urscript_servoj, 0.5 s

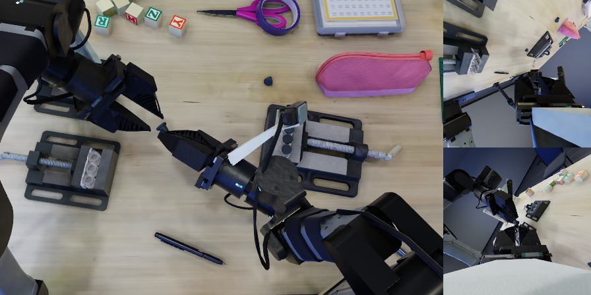R joints 34 92 15 75 -22 51, 281 32 157, 55 83 -4, 49 -37 -79, 10. L joints -9 106 88 -75 46 -31, 308 62 161, -15 -70 -70, 46 -68 57, 31. Camera 8 -2 859, 33 -7 -94, -1 -100 7
servoj([0.5916, 1.6104, 0.2594, 1.3005, -0.3858, 0.8956]) # right
rq_move(230) # right
servoj([-0.1567, 1.8538, 1.5390, -1.3169, 0.8017, -0.5479]) # left
rq_move(174) # left

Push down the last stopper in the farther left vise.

servoj([0.5964, 1.5967, 0.2572, 1.2993, -0.3722, 0.8974]) # right
rq_move(255) # right
servoj([-0.1568, 1.8311, 1.5355, -1.2986, 0.8242, -0.5483]) # left
rq_move(171) # left
